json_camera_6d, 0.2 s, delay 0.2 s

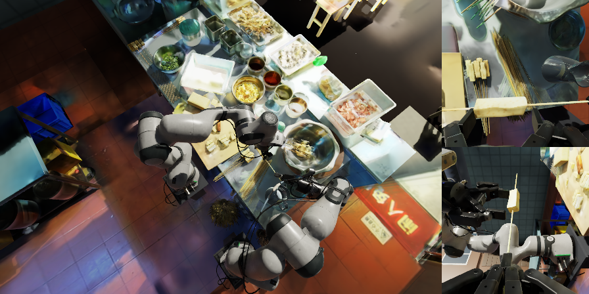R 305 152 1103, -92 -38 12, 0 31 95, 2. L 221 36 1133, 7 44 90, 51 75 -41, 78. Camera 1440, 0 -30 -95
{"right": {"position": [0.305, 0.152, 1.103], "rotation": [0.396, -0.873, 0.286, -0.004, 0.310, 0.951], "gripper": 0.002}, "left": {"position": [0.221, 0.036, 1.133], "rotation": [0.855, -0.490, 0.170, 0.513, 0.755, -0.409], "gripper": 0.078}}

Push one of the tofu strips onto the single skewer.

{"right": {"position": [0.305, 0.152, 1.103], "rotation": [0.395, -0.873, 0.286, -0.004, 0.310, 0.951], "gripper": 0.000}, "left": {"position": [0.243, 0.059, 1.126], "rotation": [0.849, -0.504, 0.156, 0.520, 0.748, -0.411], "gripper": 0.078}}
